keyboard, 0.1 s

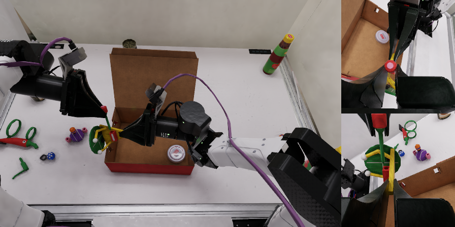R -107 529 250, -99 0 15, 13 50 86, 7. L -156 465 278, 96 29 -1, 16 -55 -82, 16. Camera 702, 3 86 51, 100 -4 0

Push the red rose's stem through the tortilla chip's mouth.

R> x7 L> x16
